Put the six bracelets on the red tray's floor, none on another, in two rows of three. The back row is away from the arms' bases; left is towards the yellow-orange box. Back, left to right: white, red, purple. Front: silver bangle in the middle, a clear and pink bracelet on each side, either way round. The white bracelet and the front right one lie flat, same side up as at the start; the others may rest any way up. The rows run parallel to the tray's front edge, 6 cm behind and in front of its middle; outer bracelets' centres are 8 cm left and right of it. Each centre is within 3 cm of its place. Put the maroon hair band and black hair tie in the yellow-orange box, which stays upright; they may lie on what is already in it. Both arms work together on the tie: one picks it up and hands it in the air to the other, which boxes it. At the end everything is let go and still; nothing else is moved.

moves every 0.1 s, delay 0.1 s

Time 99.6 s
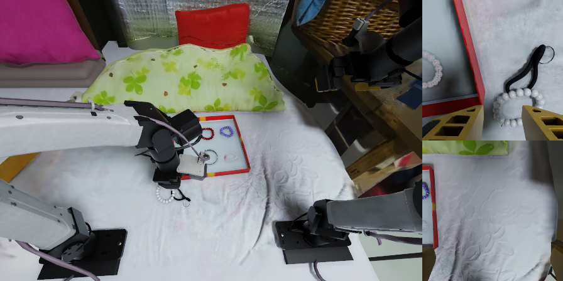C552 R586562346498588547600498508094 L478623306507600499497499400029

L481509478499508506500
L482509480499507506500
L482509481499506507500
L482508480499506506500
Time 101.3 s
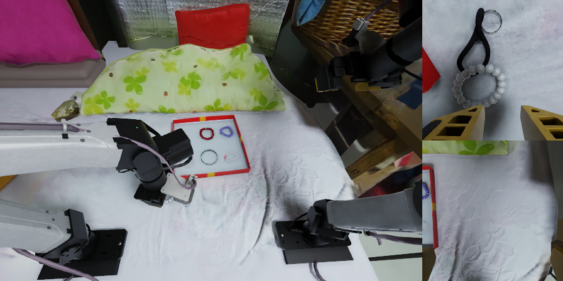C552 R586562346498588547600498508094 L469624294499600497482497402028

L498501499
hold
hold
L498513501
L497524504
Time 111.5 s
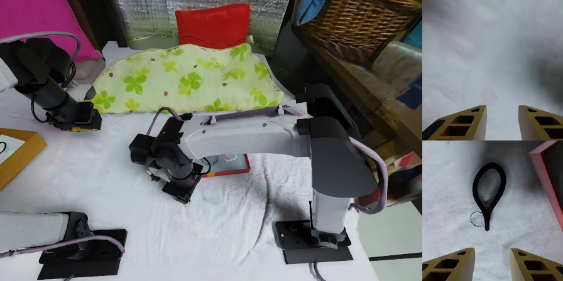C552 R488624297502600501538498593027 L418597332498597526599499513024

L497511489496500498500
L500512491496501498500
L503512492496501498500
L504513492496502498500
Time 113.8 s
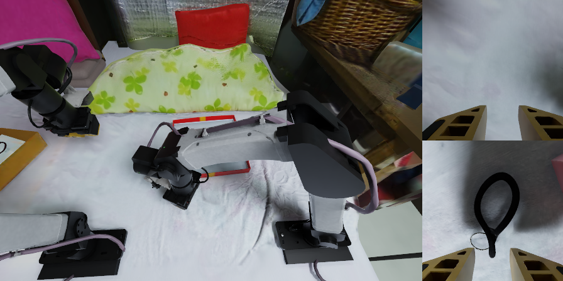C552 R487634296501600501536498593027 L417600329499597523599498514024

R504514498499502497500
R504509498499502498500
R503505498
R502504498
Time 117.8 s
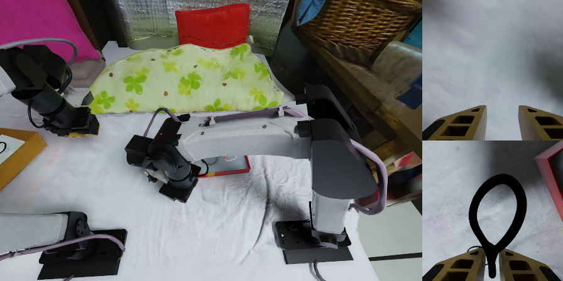C552 R486623296499600501539499592009 L417600329499597523599498514024

R497480513498512518491
R497487517497513518491 L509497501503503494500
R498493517496513516491 L519495502506506489500
R498496516496512516491 L529492502509509484500
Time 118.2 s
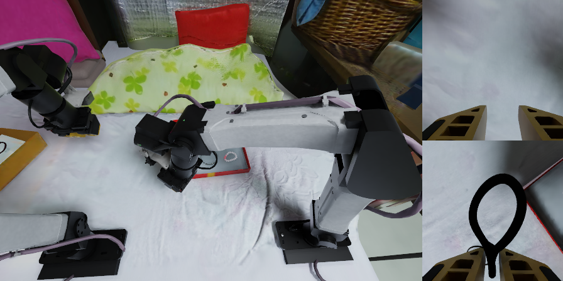C552 R481615302475597505549508587009 L418600329501597524599496513024

R496496516496512517491 L534489501511512481500
R497495516496512517491 L538488501512513480504
R497495516496512517491 L540489501512514479500
R497496516495511517491 L541488501511514478500
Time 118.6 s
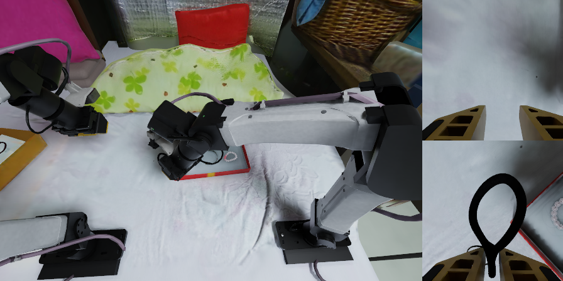C552 R476611309455589510556520580009 L427598330520592534598478502027

R497496516495511517491 L542488500511515478500
R497497517495511517491 L542487500511515478500
R497497516495512517491 L542486499512515478500
R498498516495512517491 L542485498512515478505
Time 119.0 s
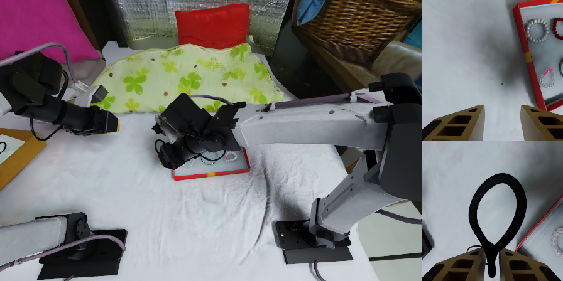C552 R471606317437576516559534573009 L438596332542581540591460487028

R498498516495512517491 L542485497511515477505
R502502509495508510491 L531488495507511483500
R503504509495507508491 L528489495505510484500
R501502509496507510491 L526488496506509485500
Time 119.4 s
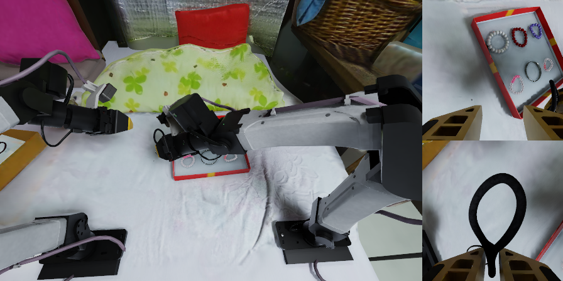C552 R468603323426563523559546566009 L448594333560567543580447470032

R501502511496507510491 L526488496505509485500
R505509506495505505491 L519491495502506488500
R505511505496504503491 L516491495502505489500
R504512505496504503491 L515492496502505490500
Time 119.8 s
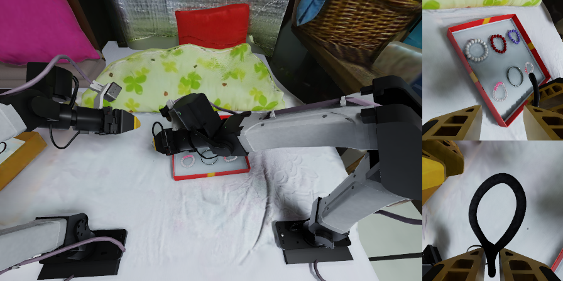C552 R466599326420554527557553562009 L454592333570557542571441461032

R504512506497504503491 L515492496502505491500
R505515507497504503491 L514492496502505491500
R505518507497504502491 L513493496502505491500
R505520507496504501491 L513493495501505492500
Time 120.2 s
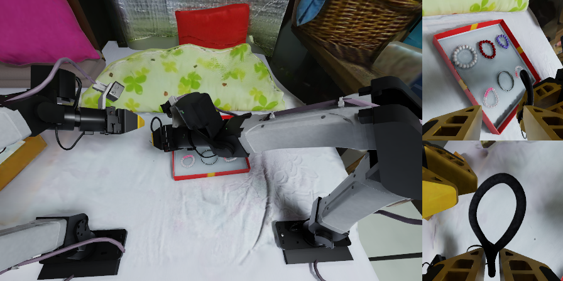C552 R465596328417546530554558561009 L457591333576551541565438456032

R505522506496504500491 L512493495501504492500
R506524504496503498491 L509494496500503494500
R507525503497502496491 L505495495499502496500
R507525503497502496491 L503496496499502497500
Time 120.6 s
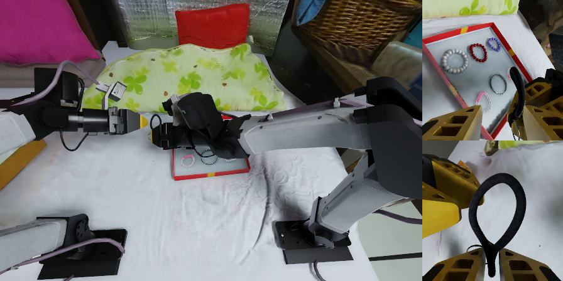C552 R464595329415543531552561559009 L460590333579546540561436453032

R507525503497502495491 L503496497500501497500
R507524503497502495491 L503496497
R507524503498502495491 L502497497
R506520502498501496491 L501497498
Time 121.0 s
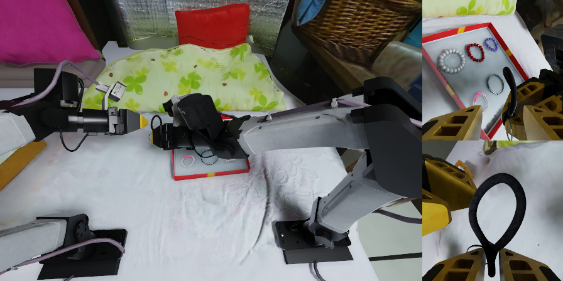C552 R464597329416544531553561558009 L460589332580545539559435453032

R504512501
R502503501
hold
hold
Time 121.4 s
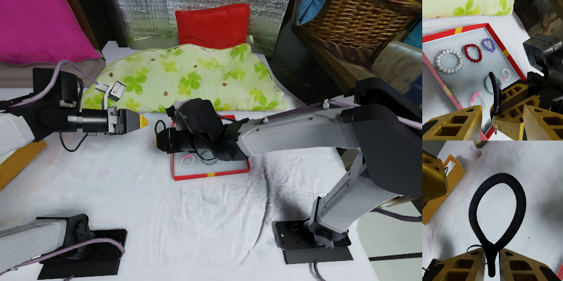C552 R466601330417547531556561557009 L461589332581544539558434453032

hold
L506505504
L511508506
L512511507
L507513506496498501500
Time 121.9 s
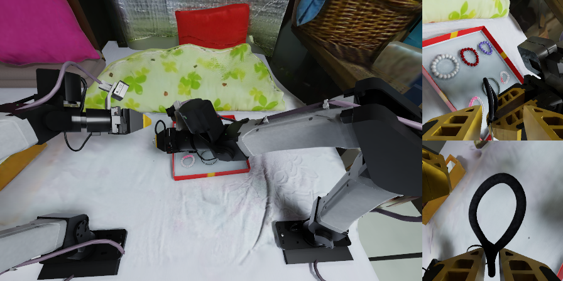C552 R466601330417547531556561557009 L464588333582542539557435449032

L505514507495497502500
L504513507496497502500
L504512508497498502500
L504513507497498502500
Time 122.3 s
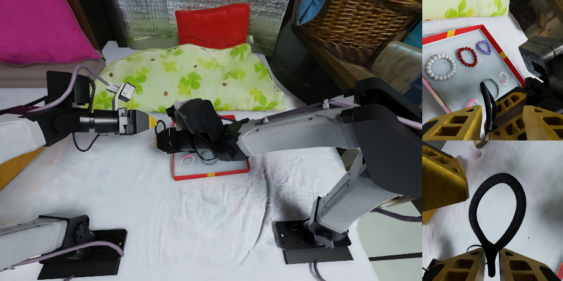C552 R466601330417547531556561557009 L466590334582542538557435450032

L505513507497498502500
L504512507497497502500
L501510506497497502500
L499509505497497502500
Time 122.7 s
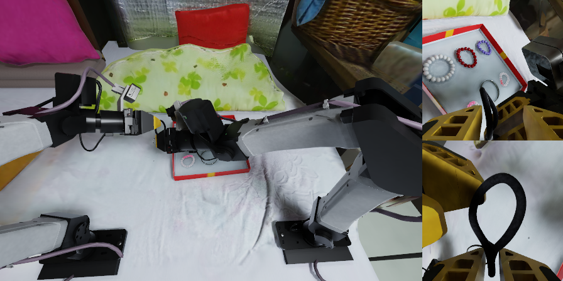C552 R466601330417547531556561557009 L469592335582542538556434450032

L498508504498498502500
L499507504498498502500
L499507504498498502500
L498507504
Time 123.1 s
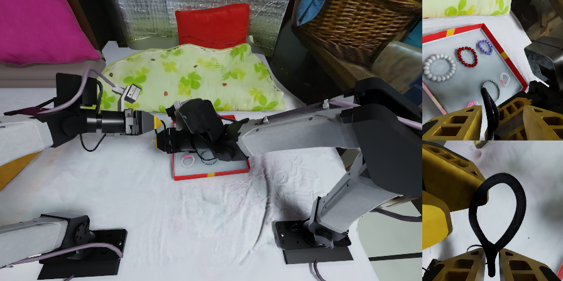C552 R466601330417547531556561557009 L469592335582543538557434451032

L498505503499498501467
L499503502500499501467
L500501501500500500489
hold
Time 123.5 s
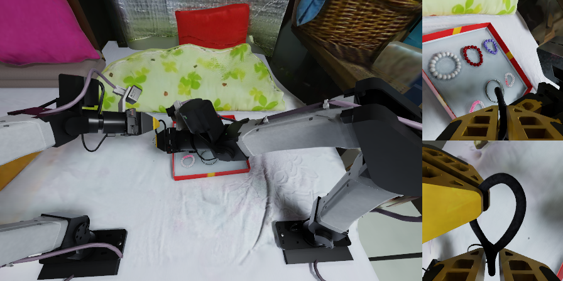C552 R466601330417547531556561557009 L468594336580545539559434454005

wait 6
R499499500500500500521
R499499500500500500521
R499499500500500500516
hold
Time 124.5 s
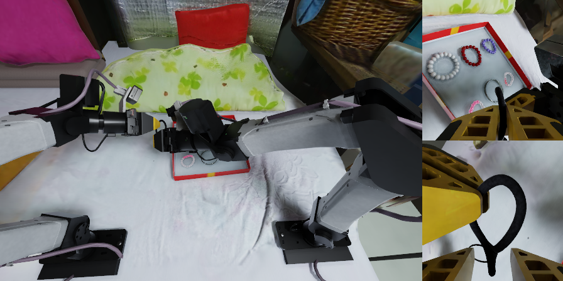C552 R466601330417547531556561556028 L468594336581544538558434452005

hold
hold
R511493495
R523487491
R535482491500501500500
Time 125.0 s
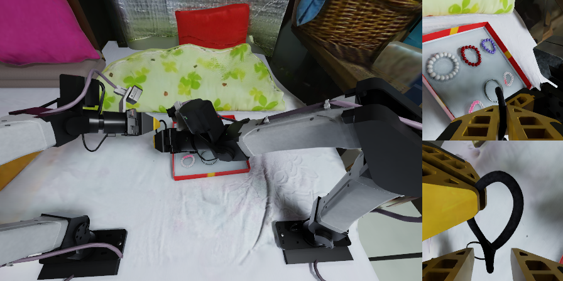C552 R468601329418548531557560556029 L468594336581544538558435452005

R540481493500502499500
R541490497498503496500 L488501500498496500496
R541498500497503493500 L477502499497494500496
R541502502496503491506 L465503497496491500496
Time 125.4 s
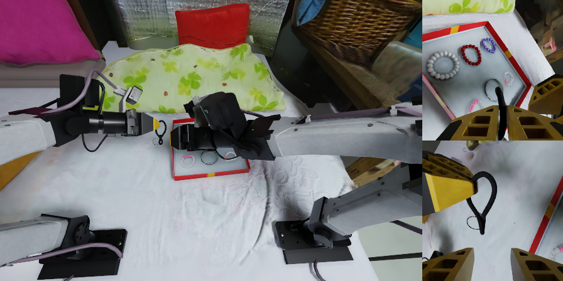C552 R481596328421552534562559552029 L467595336581545539559434454005

R541503503497503491506 L459500497498491500496
R541501503498503491505 L458498496500491500496
R540502503498503491500 L458498496501492500496
R540502503497503491500 L459496496502493501496
